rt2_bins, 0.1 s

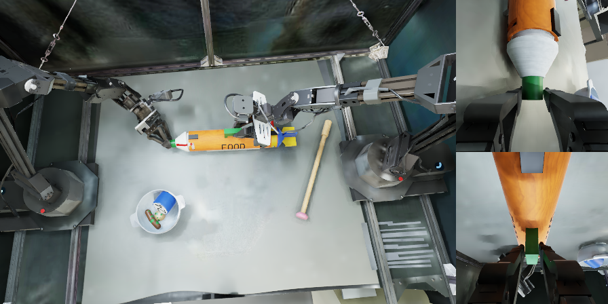R 129 -58 90, 2 68 -73, -100 4 1, 16. L 133 150 27, -64 -61 -48, -62 3 78, 23. Camera -181 -17 835, 32 -1 -95, -9 -100 -1

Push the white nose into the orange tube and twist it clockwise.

0 128 128 128 128 128 128 255 128 129 128 129 127 127 222
